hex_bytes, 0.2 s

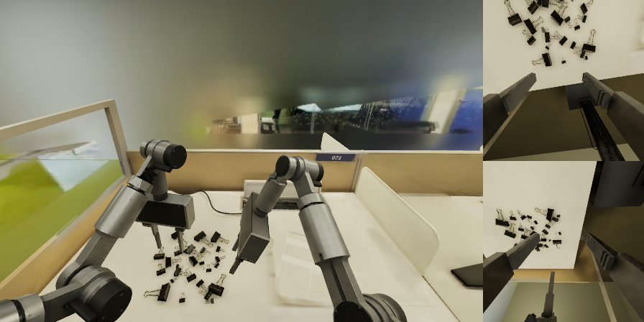R -23 485 410, -38 93 3, -6 1 -100, 65. L -214 489 458, 0 100 -1, 98 0 -20, 66. Base. Head 0 24. Camera 725, 0 42 91, 100 1 0

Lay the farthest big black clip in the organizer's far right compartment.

8008008008008008004C18008008008008008004C087F811800800800
